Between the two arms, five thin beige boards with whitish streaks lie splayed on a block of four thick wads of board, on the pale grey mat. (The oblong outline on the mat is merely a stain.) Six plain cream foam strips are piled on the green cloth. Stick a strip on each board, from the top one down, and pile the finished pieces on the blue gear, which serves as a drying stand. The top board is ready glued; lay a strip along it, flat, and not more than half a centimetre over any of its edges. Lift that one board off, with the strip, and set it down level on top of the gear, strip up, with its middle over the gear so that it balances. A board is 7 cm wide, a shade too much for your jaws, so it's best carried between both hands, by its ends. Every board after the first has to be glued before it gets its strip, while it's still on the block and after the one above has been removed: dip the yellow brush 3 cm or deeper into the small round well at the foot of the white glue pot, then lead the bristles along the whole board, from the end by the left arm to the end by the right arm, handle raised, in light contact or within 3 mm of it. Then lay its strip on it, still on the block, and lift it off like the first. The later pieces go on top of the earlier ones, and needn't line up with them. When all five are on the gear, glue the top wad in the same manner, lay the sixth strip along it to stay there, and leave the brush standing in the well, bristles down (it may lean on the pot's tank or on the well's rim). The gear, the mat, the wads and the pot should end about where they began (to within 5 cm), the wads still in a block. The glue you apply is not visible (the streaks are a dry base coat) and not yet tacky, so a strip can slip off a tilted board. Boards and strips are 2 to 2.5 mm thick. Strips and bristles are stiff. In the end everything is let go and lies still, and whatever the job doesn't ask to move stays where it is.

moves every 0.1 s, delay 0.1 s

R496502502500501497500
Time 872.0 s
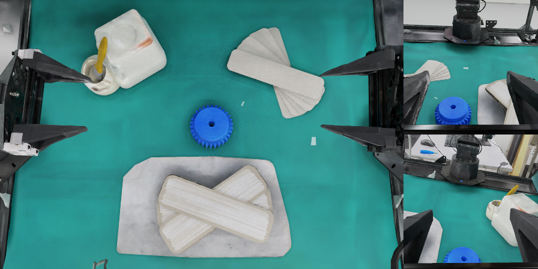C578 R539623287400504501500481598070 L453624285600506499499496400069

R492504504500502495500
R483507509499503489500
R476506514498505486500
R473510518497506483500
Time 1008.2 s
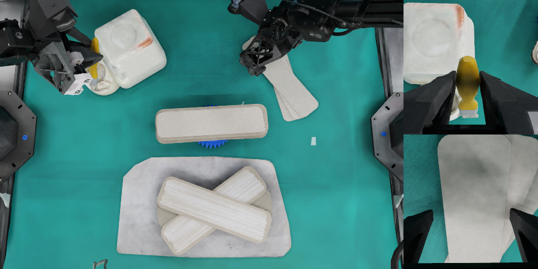C578 R534699333500600499578500562070 L449650315557577529547499412019

L518496464500515498490
L518496463500515499490
L518497464501515499490
L519496463501516499490
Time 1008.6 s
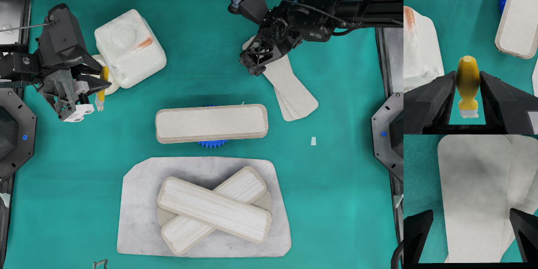C578 R534699333500600499578500562070 L454651302560578518530498405019

L520497463500516499490
L519496464500515499490
L519496463500515499490
L520496461500516498490
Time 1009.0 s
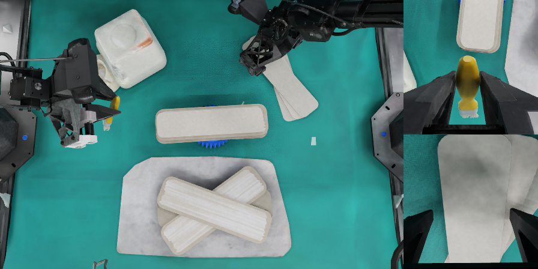C578 R534699333500600499578500562070 L459652289561579507512499401019

L519496464500515498490
L519495463500515498490
L519496461499515499490
L518495462499515499490
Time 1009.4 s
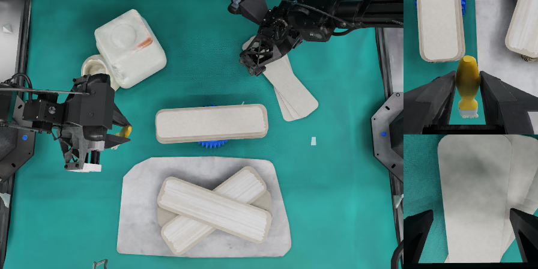C578 R534699333500600499578500562070 L464654277560579495493500400019

L519495462499515498490
L520495461499515498490
L518495464499514498490
L519496469499511498490
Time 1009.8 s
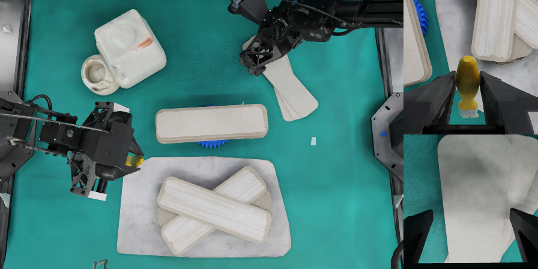C578 R534699333500600499578500562070 L469655264558580484474500403019

L519496475499507498490
L518495479499506498490
L513494485499504498490
L514493490499502497490
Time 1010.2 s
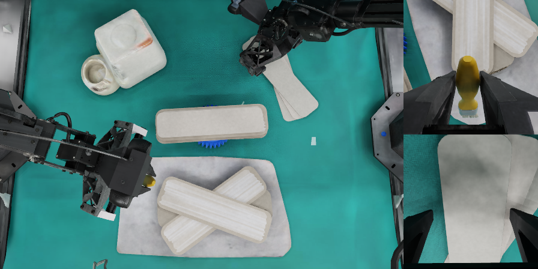C578 R534699333500600499578500562070 L474656258555581480467499406019

L514494493499501497490
L513494493499501497490
L513493494499500497490
L512493494499500497490
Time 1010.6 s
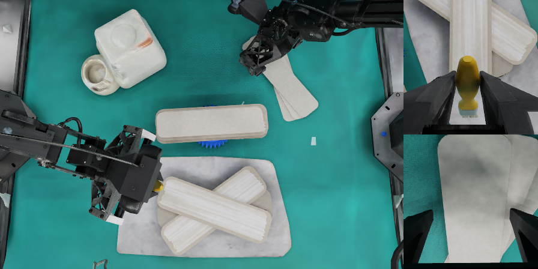C578 R534699333500600499578500562070 L477658257555581480466499406019

L510492494499500497490
L509492495499500497490
L510493495498500497490
L509492495499500497490
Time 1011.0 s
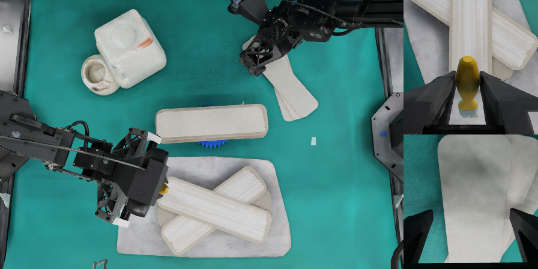C578 R534699333500600499578500562070 L479658256555581480466499406019

L507491496499500497490
L506490497499501497490
L505490496499501497490
L505491497499500497490
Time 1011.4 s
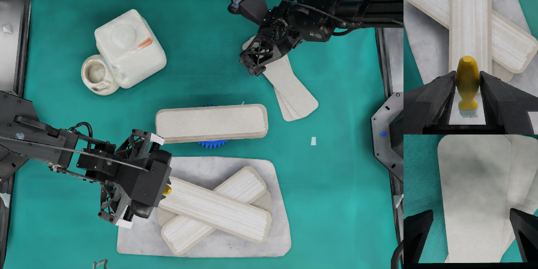C578 R534699333500600499578500562070 L480658255555581479466499406019

L504491497
L503493497
L502494498
L501496500
